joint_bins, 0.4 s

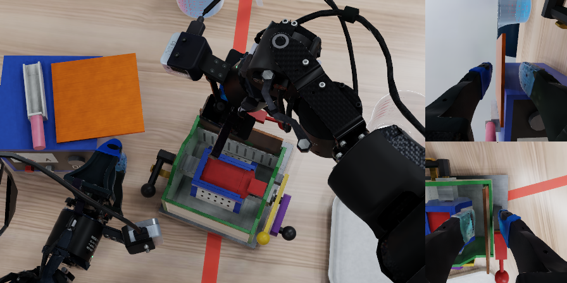R joints 60 11 -70 51 50 35 -59, 369 13 136, 9 32 -94, 97 -26 1, 22. L joints 2 -26 42 63 62 43 12, 310 135 102, 97 -22 -7, -7 -2 -100, 29. Camera 57 -20 913, 33 4 -94, 13 -99 0

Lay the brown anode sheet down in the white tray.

127 122 126 109 122 136 143 62 128 128 128 128 128 128 128 79
